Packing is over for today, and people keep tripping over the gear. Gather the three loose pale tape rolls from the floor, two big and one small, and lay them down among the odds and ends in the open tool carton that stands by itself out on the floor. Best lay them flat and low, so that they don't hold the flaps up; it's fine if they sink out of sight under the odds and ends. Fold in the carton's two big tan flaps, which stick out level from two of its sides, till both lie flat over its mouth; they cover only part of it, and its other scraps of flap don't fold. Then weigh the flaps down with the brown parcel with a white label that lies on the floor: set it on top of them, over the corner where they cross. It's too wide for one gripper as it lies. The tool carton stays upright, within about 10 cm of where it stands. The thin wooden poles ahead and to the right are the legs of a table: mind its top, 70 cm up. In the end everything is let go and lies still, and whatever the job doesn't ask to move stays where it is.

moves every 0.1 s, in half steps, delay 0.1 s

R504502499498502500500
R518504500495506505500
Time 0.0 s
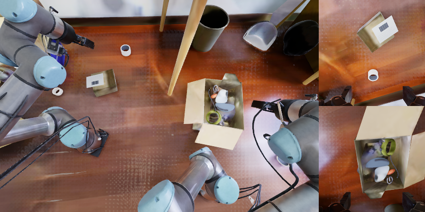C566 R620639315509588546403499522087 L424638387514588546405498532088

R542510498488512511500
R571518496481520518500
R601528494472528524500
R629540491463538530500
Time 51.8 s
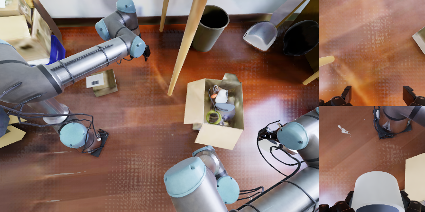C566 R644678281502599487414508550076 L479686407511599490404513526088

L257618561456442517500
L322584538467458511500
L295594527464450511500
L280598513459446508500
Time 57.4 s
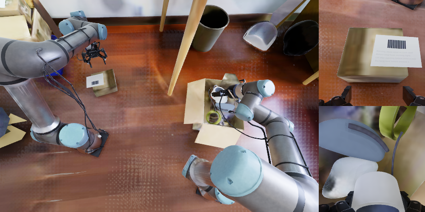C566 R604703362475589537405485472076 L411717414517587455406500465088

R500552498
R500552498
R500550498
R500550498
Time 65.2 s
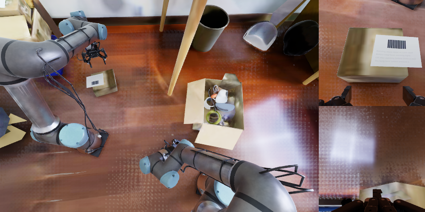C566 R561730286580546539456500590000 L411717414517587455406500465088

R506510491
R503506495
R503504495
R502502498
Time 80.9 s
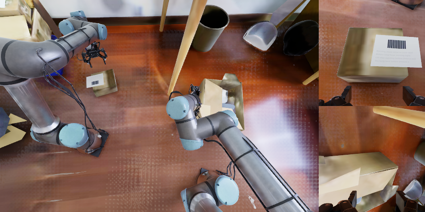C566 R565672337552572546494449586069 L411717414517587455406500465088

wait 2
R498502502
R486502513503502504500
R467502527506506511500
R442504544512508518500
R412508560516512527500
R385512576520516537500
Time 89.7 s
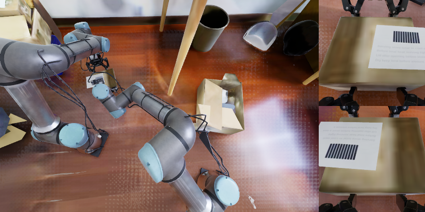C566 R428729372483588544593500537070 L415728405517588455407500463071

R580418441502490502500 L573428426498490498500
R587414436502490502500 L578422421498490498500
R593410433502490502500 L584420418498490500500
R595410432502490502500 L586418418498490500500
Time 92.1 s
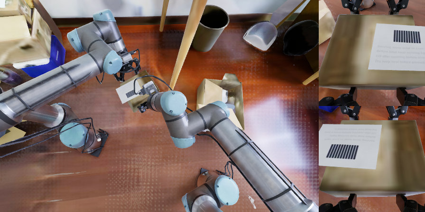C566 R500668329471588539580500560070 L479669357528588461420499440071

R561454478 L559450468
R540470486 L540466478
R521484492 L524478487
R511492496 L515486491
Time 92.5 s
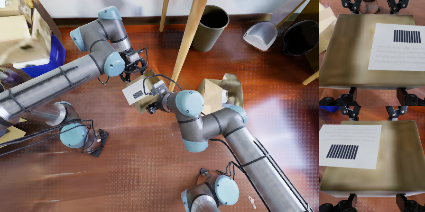C566 R507663326470588538579500562070 L486664354529588462422500438071

R506496499 L509492494
L507494495
L505494495
L505496495
L505496497
R512502498 L515498491
R523504493502498500500 L526502487500498498500
R533508491 L535504483
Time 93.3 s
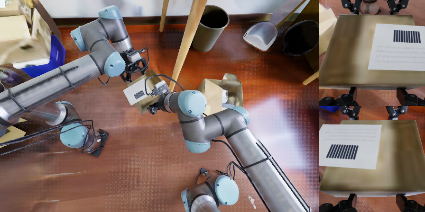C566 R508663326470588538578500562070 L487663353530588462422500438071

R536508489 L539508480
R538510488500496500500 L541510480498496500500
R540510488 L543512479
R542510487500496500500 L545512479
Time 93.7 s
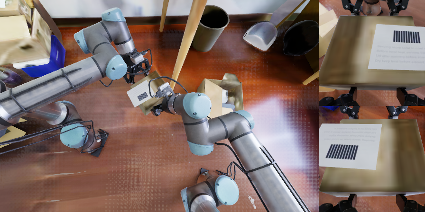C566 R512664325470588537578500563070 L491664352530588463423500437071

R540508488 L543512479498496500500
R543508489500496502500 L543512479
R543510489502494502500 L545512479
R543510489 L545512479500496498500
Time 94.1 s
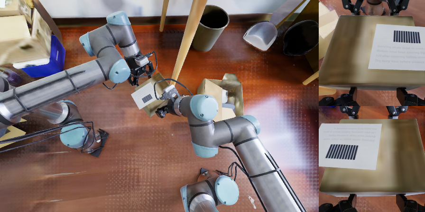C566 R518666323470588537577500564070 L495665350531588463424500435071

R543510489 L543512481
R543510489500496502500 L545512481
R543510489500496500500 L545512481500496498500
R545510489 L545512481
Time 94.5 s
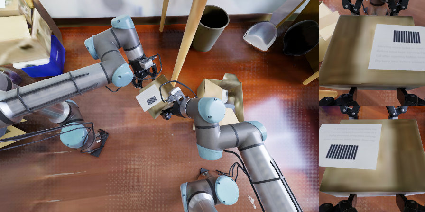C566 R523667322469588536576500565070 L500667348532588464425500434071

R543510489500496500500 L543512481
R543510489 L545512481498496500500
R543510489500496502500 L545512481
R543510491500494502500 L546512483
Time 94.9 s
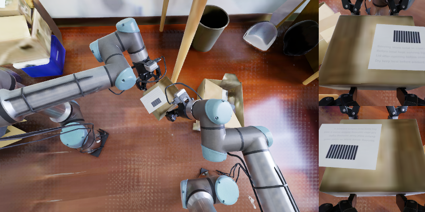C566 R529669320468588535575500567070 L506668346532588465426500433071

R541510492 L544512483498496500500
R543510491 L544510483
R543510491502496502500 L546510483
R543512491 L546510483500496498500
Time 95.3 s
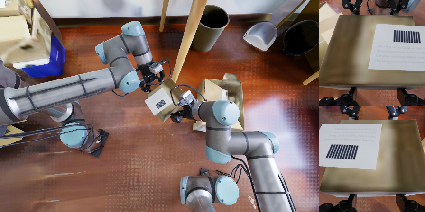C566 R533670319467588535573500568070 L510670345533588465427500432071

R543512491502496500500 L546510485
R543512491 L546510485
R543512491500496500500 L546512485500496500500
R543512491500494500500 L546512485
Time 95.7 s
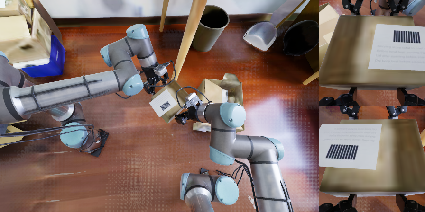C566 R539671318467588535572500569070 L515671343533588465428500430071

R542510494 L544512485
R544510493 L546510485500496500500
R544510493500496502500 L546510487
R544510493 L548510486
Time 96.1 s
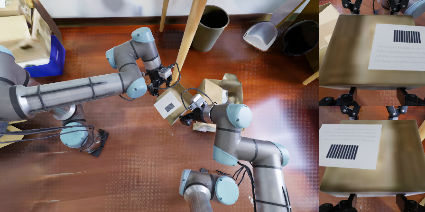C566 R545673317466588534571500571070 L520673342534588466430500429071

R542510494500496502500 L546508487500496498500
R544512493 L546508487
R544512495502496502500 L546508487
R544512495502496502500 L546508487500496498500
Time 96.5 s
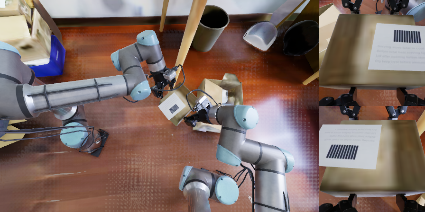C566 R550674317466588533570500571070 L525674341534588467431500428071

R542512496502496500500 L545508489
R542512496500496500500 L547510489
R544512495500496500500 L547510489500496498500
R544512495500494500500 L549510488
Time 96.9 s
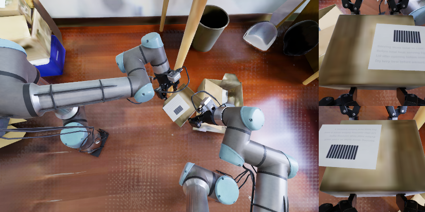C566 R556675316465588533569500573070 L530676340535588467432500427071

R542512496 L547510489
R544512495 L547510489500496500500
R544512497500496502500 L547510489
R544512497 L547510491500496500500
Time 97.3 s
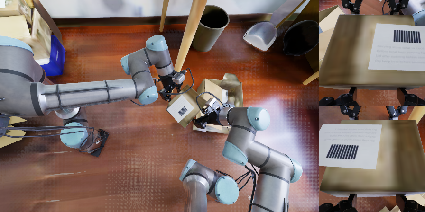C566 R561677316465588532567500574070 L535677339536588468433500426071

R542512498500496502500 L545508491
R542512498 L545508491500496498500
R542512498502496500500 L547508491
R544512497502496500500 L547510491500496498500
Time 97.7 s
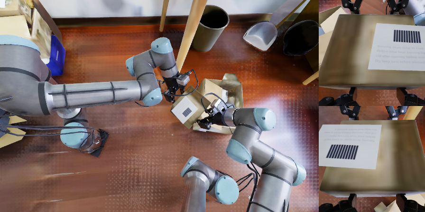C566 R566678316464588532566500575070 L540679338536588469434500425071

R542512498 L547510491
R543512500500496502500 L547510491
R545512499500496502500 L547510493498496500500
R545512499 L547510493
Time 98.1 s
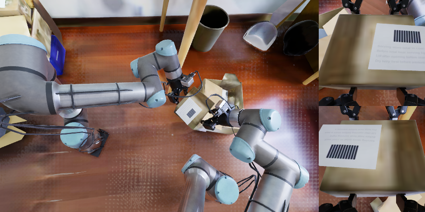C566 R571680315464588531565500576070 L545680337537588469435500424071

R543512500500496502500 L546508493
R543510502500496500500 L547508493500496500500
R543510502500494500500 L547510493
R545510501 L548510495500496498500
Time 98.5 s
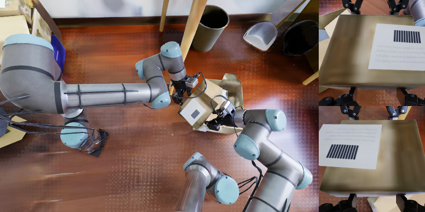C566 R577681315463588530564500577070 L551682337537588469437499422071

R545510501 L547510493
R545512501500496500500 L548508495500496498500
R545512501 L548508495
R545512501500496500500 L548508495
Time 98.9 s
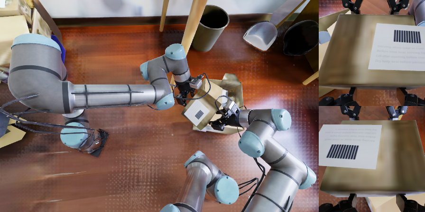C566 R582682315462588530562500578070 L555683337537588470438499421071

R543512502 L548508495500496498500
R545512501500496502500 L548510495
R545512501500496502500 L548510495500496498500
R545512501500494502500 L548510495
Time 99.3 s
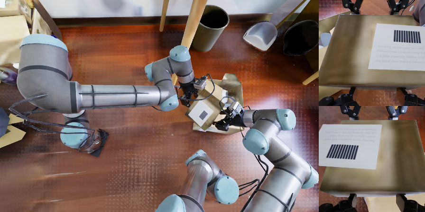C566 R588684316462588529561500579070 L560684336538588470439500420071

R543512502 L546508495500496500500
R543512502 L546508495
R545512503500496500500 L548510496500496500500
R545512503 L548510496
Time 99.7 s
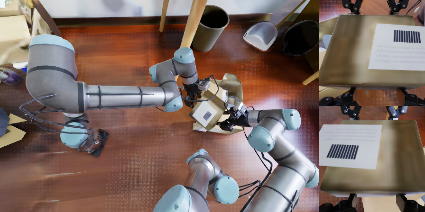C566 R593685316461587528559501580070 L565686336538588471441499419071

R544510504502496500500 L548510496500496498500
R544510504 L548510496
R545510503502496500500 L548510496500496498500
R545512503500496500500 L548510496
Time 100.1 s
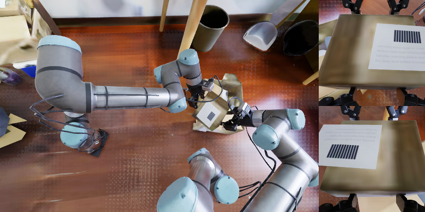C566 R599687316460587528558500581070 L571687336539588472442499418071

R544512504 L546508497500496500500
R544512506500496500500 L546508497
R544512506 L547510499500496500500
R546512505500494500500 L549510498
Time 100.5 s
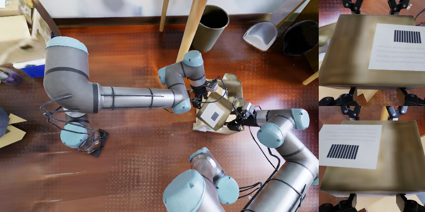C566 R604688317460587528557500582070 L576689336539588472443499418071

R544512506 L547510499500496498500
R533514504 L536512497
R521518502 L526516497
R512522500 L516518497
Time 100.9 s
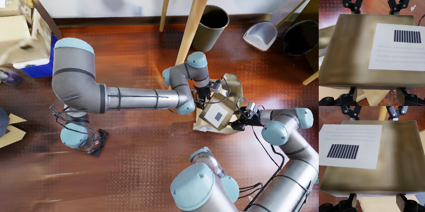C566 R609690318460587527555500583070 L580690337540588473445499417071

R504524499 L509520496
R502522500 L507518496
R498518498 L504518497
R503514495 L498512500
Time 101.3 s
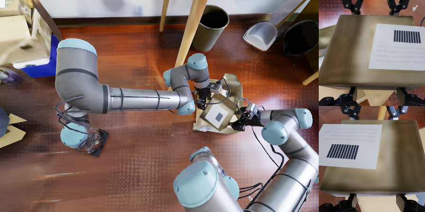C566 R611692318460588527555500584070 L582692337540587473445500416071

R507508493 L493508504
R514504487 L485504507
R521502484 L478502513
R525480481500500500517 L475478517500500500517
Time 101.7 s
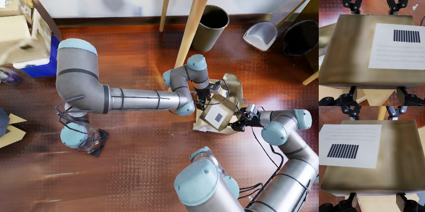C566 R611693317459587527555500584070 L581694336540587473445500417071

R527458480500500500517 L474454522500500500517
R531422480500500500517 L470420522500500500517
R532394477500500500517 L466394525500500500517
R536374476500500500508 L465370527502500500509
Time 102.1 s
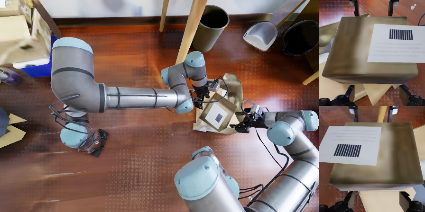C566 R615687315459587527555500584087 L578688339540588473445499417088

R536362475 L463358528
R534370477 L466366525
R528382478 L468378523
R521416484 L477412517
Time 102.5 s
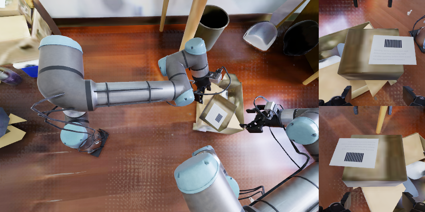C566 R619673312459587527555500584086 L574674341540588473445500417088

R514446489 L484442513
R507470495 L491466508
R504486497 L495480507
R502494498 L497490505
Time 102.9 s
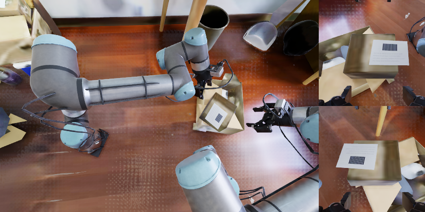C566 R620665311459587527555500584086 L572666342540588473445500417088

L498496502
hold
L502506500
L502506500
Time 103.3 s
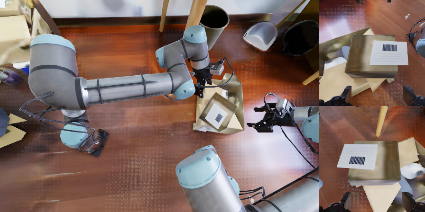C566 R621664311459587527555500584087 L572664343540588474445500417088

L502506500
L502506498
L500508498
L500506498
L500504498
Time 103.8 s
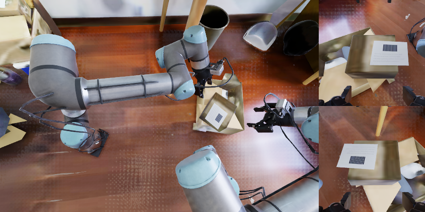C566 R621664311459587527555500584087 L572664343541588474445500417088

hold
hold
hold
hold
